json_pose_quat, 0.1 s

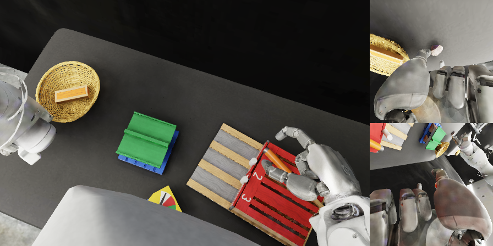R 417 -127 240, 17 72 -67, -98 22 -1, 50, tips -49 -67 197, -47 -128 196, -21 -78 98, -2 -81 93, 17 -87 81. L 306 493 45, 0 0 -100, -33 95 0, 43, tips -48 74 197, -46 125 196, -19 78 100, 0 81 94, 19 84 83. Camera 197 -11 842, 34 12 -93, 34 -94 0
{"right": {"position": [0.417, -0.127, 0.240], "rotation": [0.318, -0.573, 0.712, 0.251], "gripper": 0.050, "thumb": [-0.049, -0.067, 0.197], "index": [-0.047, -0.128, 0.196], "middle": [-0.021, -0.078, 0.098], "ring": [-0.002, -0.081, 0.093], "little": [0.017, -0.087, 0.081]}, "left": {"position": [0.306, 0.493, 0.045], "rotation": [0.001, -0.165, 0.986, 0.002], "gripper": 0.043, "thumb": [-0.048, 0.074, 0.197], "index": [-0.046, 0.125, 0.196], "middle": [-0.019, 0.078, 0.100], "ring": [0.000, 0.081, 0.094], "little": [0.019, 0.084, 0.083]}}

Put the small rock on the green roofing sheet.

{"right": {"gripper": 0.053, "index": [-0.046, -0.127, 0.196]}, "left": {"position": [0.306, 0.492, 0.041], "rotation": [0.000, -0.166, 0.986, 0.004], "gripper": 0.045}}
